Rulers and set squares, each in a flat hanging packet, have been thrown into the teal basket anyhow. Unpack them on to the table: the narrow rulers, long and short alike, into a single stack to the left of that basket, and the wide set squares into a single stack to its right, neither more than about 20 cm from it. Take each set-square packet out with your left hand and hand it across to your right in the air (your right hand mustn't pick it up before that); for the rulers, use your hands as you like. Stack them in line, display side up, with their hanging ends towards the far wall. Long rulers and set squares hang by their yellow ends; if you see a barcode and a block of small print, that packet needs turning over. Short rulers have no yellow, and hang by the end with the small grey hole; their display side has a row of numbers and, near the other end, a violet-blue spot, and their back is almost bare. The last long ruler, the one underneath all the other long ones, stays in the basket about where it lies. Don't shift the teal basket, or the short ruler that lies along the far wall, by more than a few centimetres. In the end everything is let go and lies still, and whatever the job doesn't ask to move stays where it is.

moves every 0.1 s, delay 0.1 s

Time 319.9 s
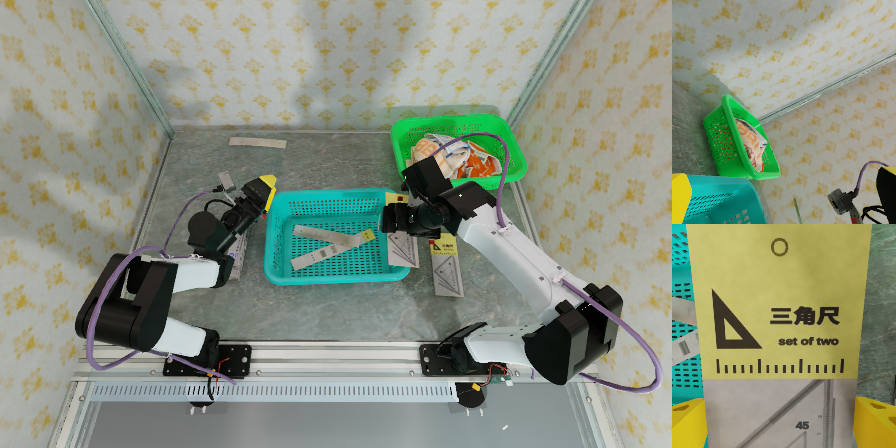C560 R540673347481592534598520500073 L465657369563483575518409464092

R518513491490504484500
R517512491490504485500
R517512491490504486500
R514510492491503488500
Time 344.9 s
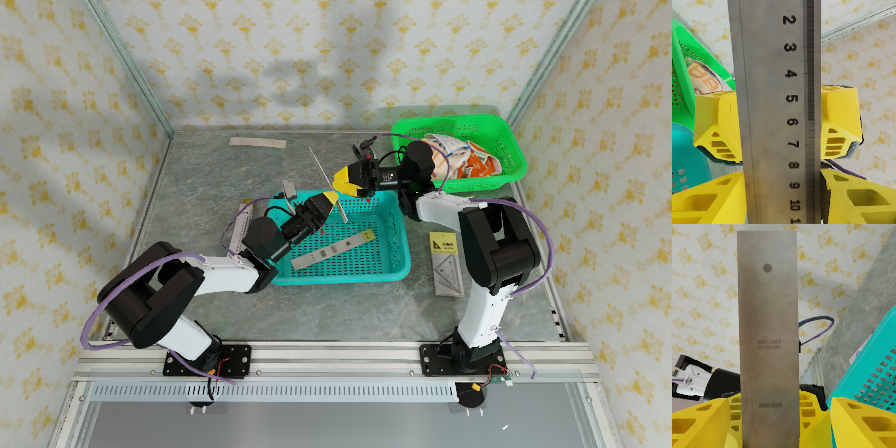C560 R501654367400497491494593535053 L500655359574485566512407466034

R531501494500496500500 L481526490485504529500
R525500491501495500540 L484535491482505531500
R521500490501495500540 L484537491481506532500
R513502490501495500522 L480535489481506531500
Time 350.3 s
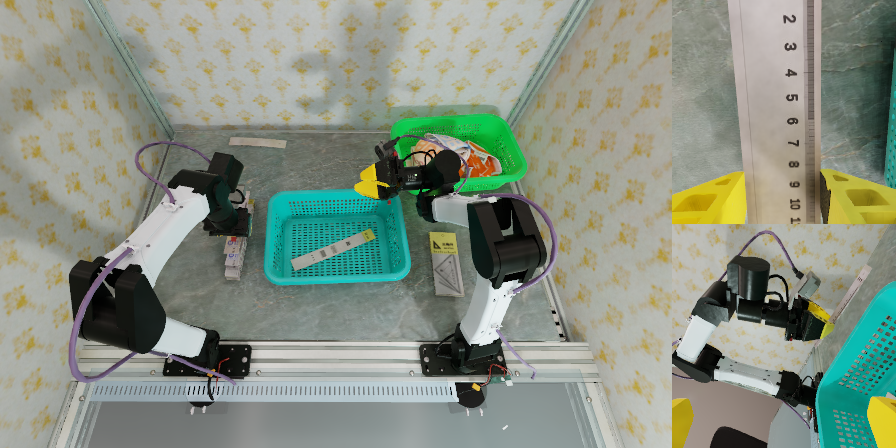C560 R514655367401497488493593535093 L437686350496599517600504500034

L496523507506506496500
L496525506505505496500
L499517506505504496500
L503514508505504496500
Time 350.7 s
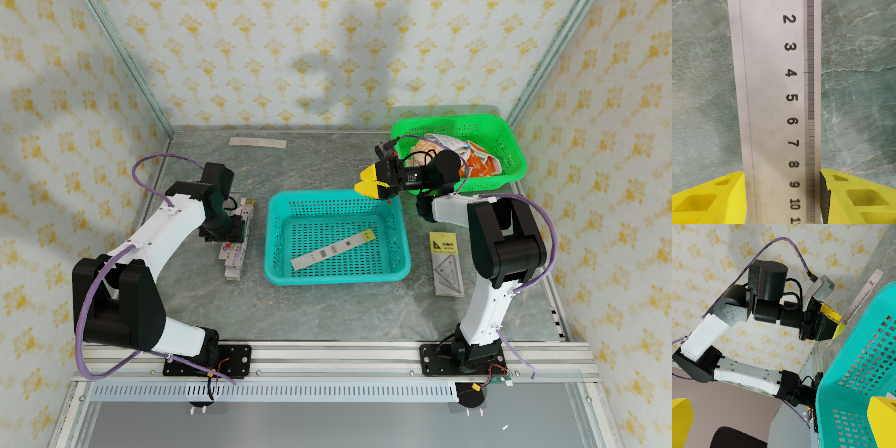C560 R514655367401497488493593535093 L432693351497598517600504498034

L505515506504504496500
L505518503503503497500
L505517502502503497500
L505515502501503497500
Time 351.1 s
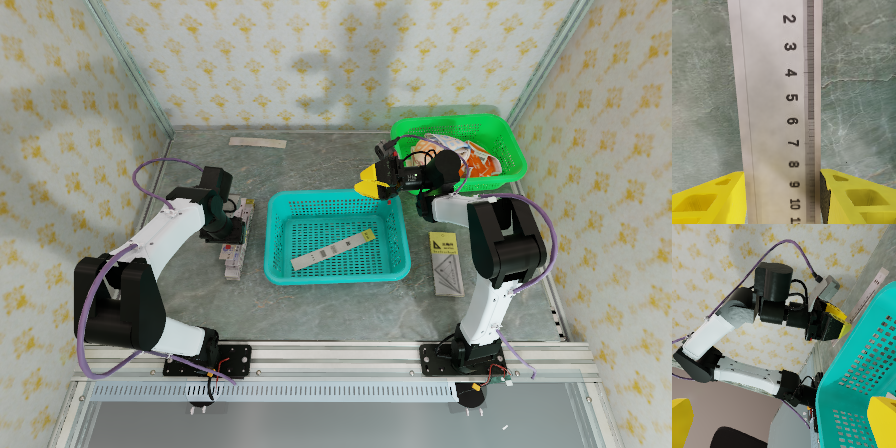C560 R514655367401497488493593535093 L432696352498598520600503497034

L505515503501502497500
L505515501501502497500
L505514500501502497500
L505513500501502497500
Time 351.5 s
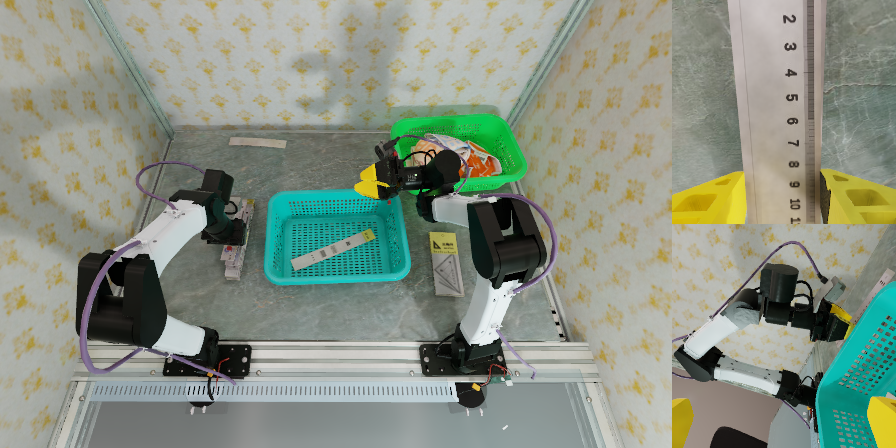C560 R514655367401497488493593535093 L432699352498598520600503496034

L505513501501502497500
L505512500501502497500
L505510499500502497500
L505508499500502497500
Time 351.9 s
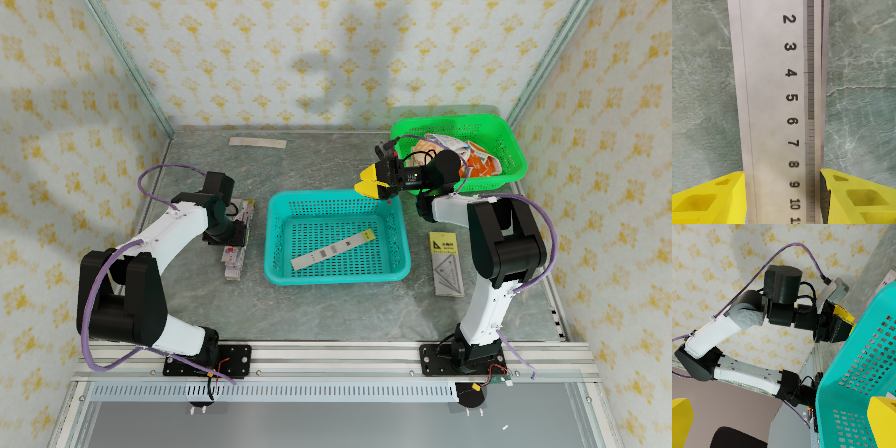C560 R514655367401497488493593535093 L432701352498598521600503496034

L505507499500502497500
L505507499501502497500
L505506499501502497500
L505505499500502497500
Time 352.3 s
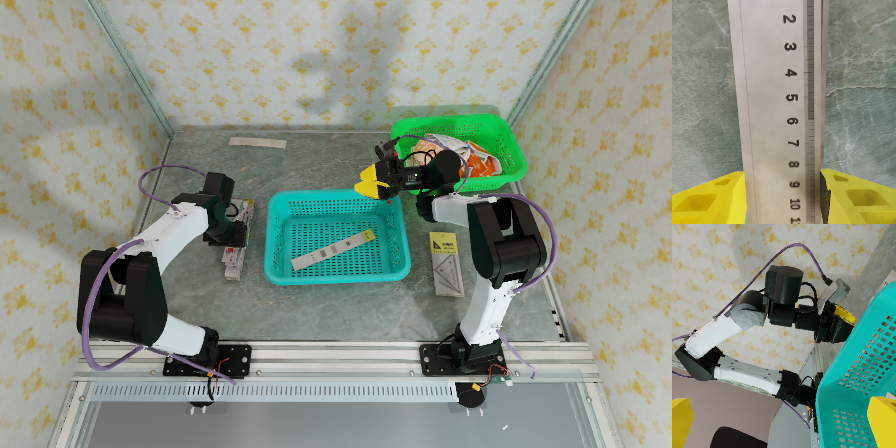C560 R514655367401497488493593535093 L432702352498598520600503496034

L503502501
L502501501
hold
hold
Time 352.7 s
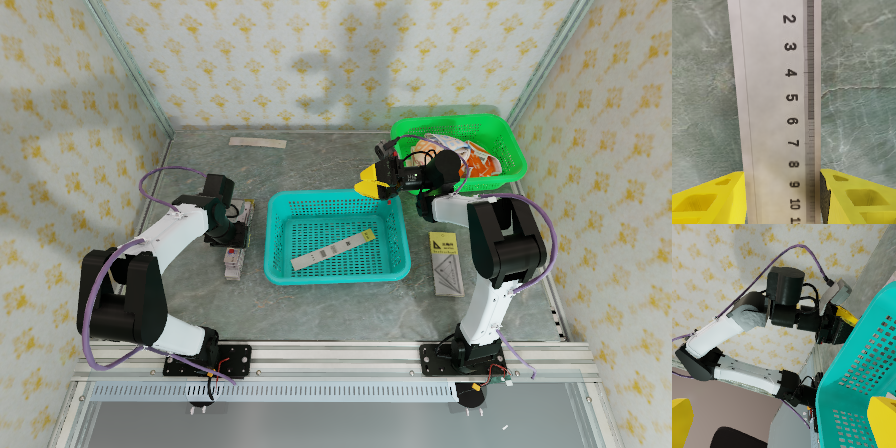C560 R514655367401497488493593535093 L433702353501598521600500495034

hold
hold
L500501499500500501519
L500500499500500501519
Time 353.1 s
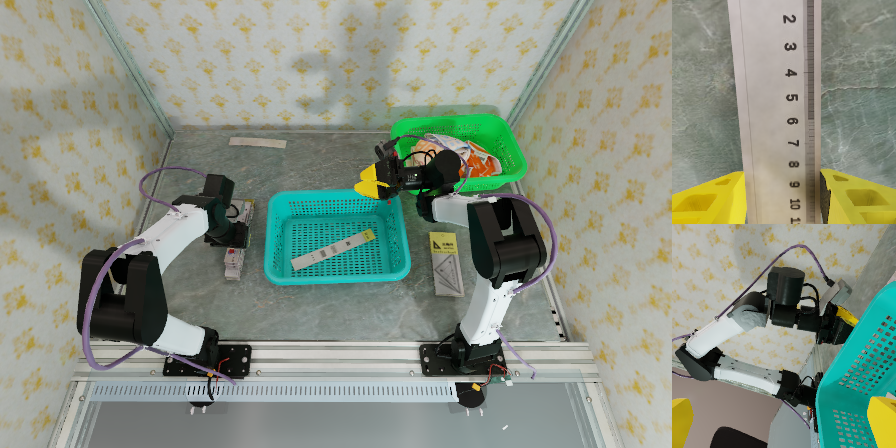C560 R514655367401497488493593535093 L433702352501598521600500494037

L500500499500500501513
hold
hold
hold
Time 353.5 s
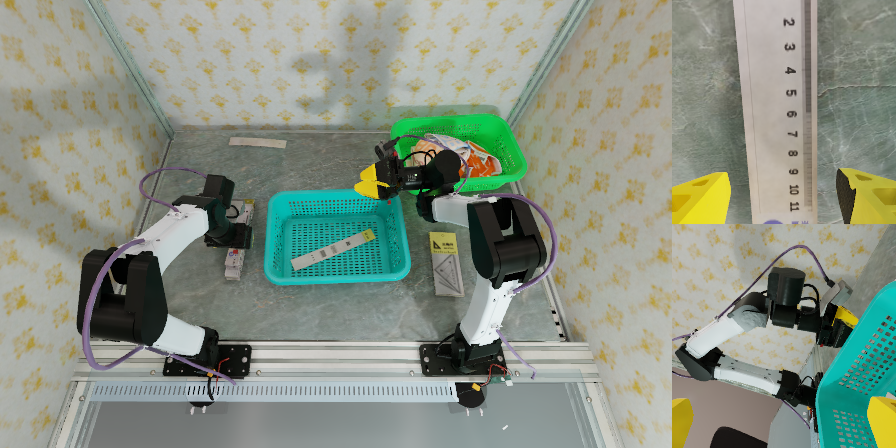C560 R514655367401497488493593535093 L433703352501598521600500494053

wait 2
L499495500
L499490500
L499479500500499500540
L499467500500500500540
L500450502501500500522
L500439500
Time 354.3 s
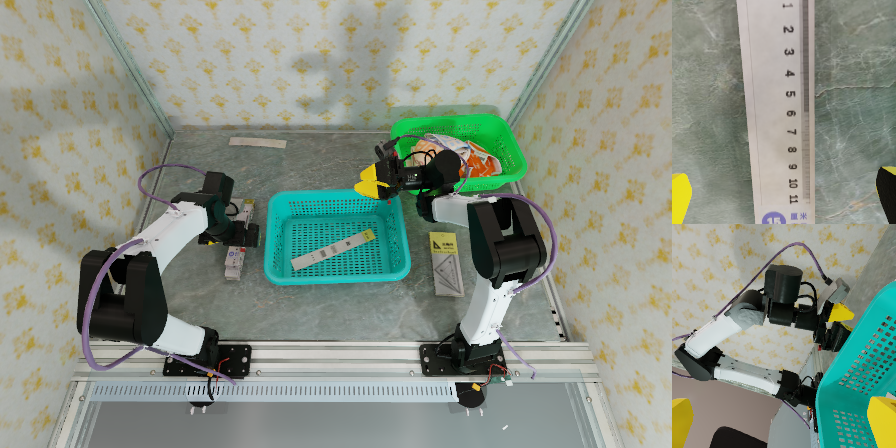C560 R514655367401497488493593535093 L433699353501598521600500494092

L500437495
L499442490
L498462486496500500500
L498478485496500500500
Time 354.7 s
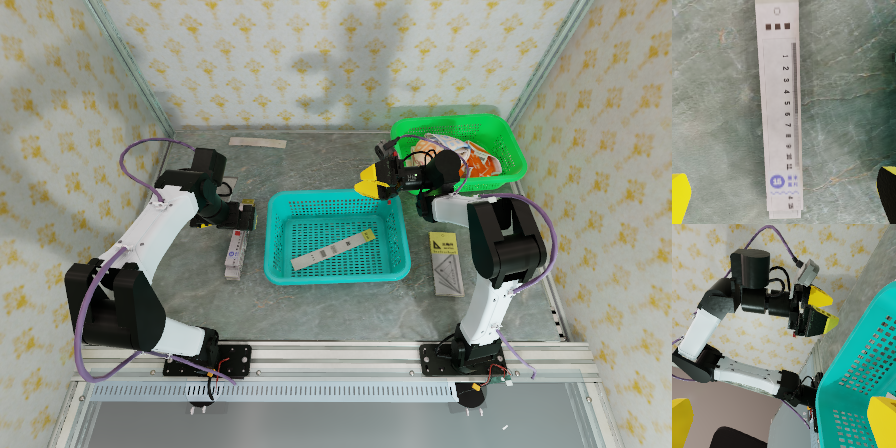C560 R514655367401497488493593535093 L434682356502597525600500494093

L498488486496500500500
L499489490
L499488494
L499488496
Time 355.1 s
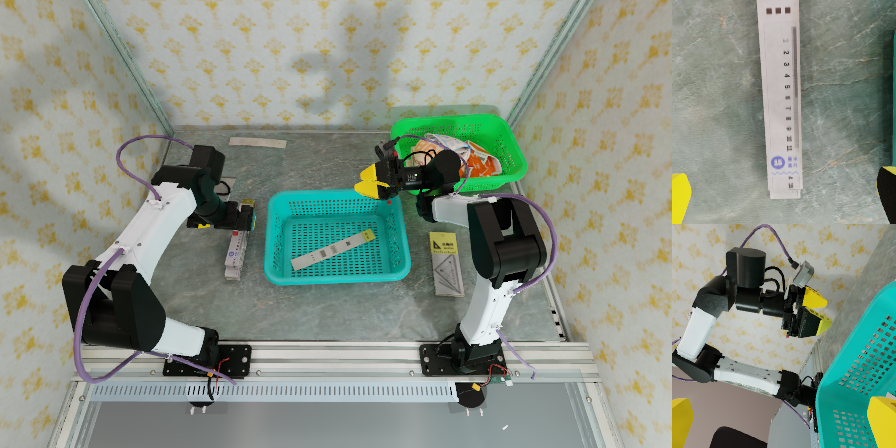C560 R514655367401497488493593535093 L433681354501598521600500494093

L500489497
L500491498
L500495499
hold
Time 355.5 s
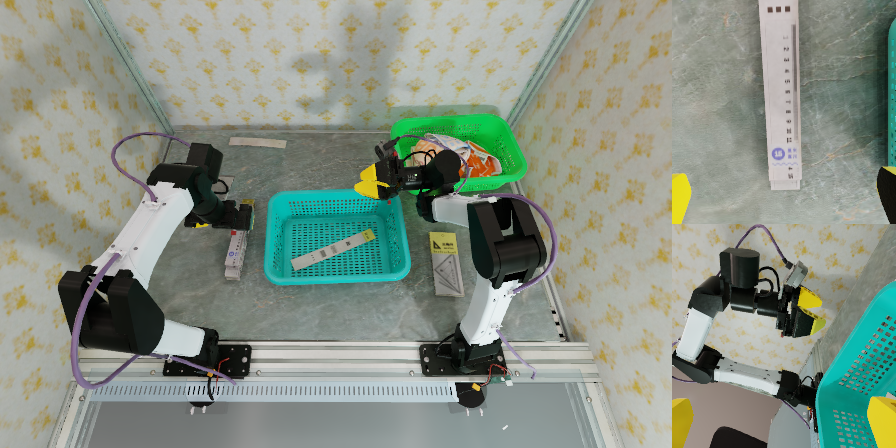C560 R514655367401497488493593535093 L433678353501598521600500494093

hold
hold
hold
hold
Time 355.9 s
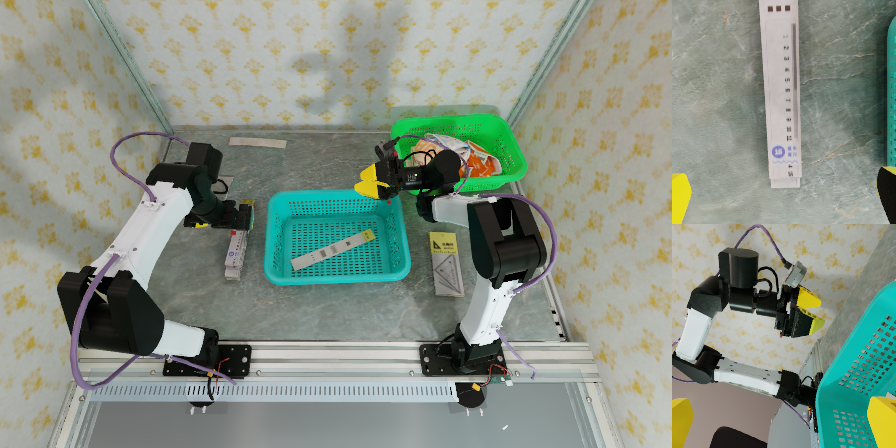C560 R514655367401497488493593535093 L433678353501598521600500494093

hold
hold
hold
hold
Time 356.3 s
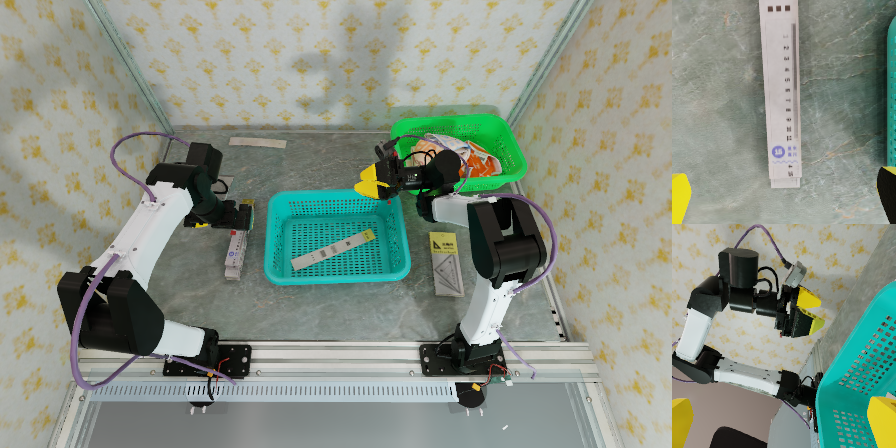C560 R514655367401497488493593535093 L433678353501598521600500494093

hold
hold
hold
hold
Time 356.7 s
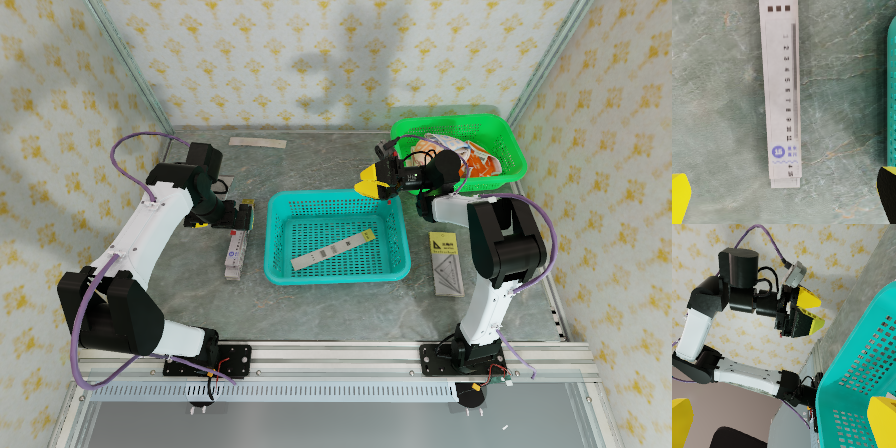C560 R514655367401497488493593535093 L433678353501598521600500494093

hold
hold
hold
hold
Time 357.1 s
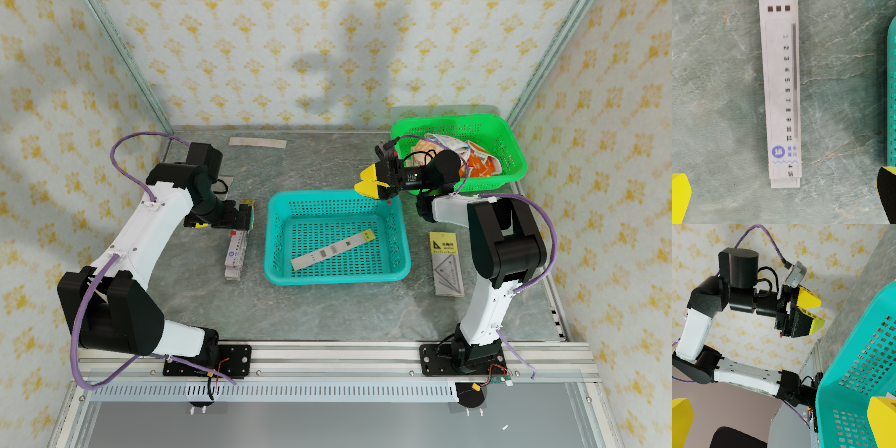C560 R514655367401497488493593535093 L433678353501598521600500494093

done
